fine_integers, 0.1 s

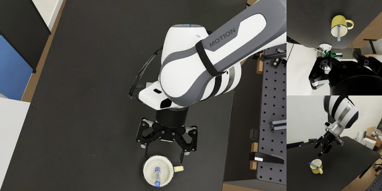R 471 306 209, -1 75 -66, -100 -1 0, 88. Camera 511 386 989, 5 -30 -95, -99 -17 0
47093,30607,20881,-17220,17099,7902,8800

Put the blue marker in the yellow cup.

done
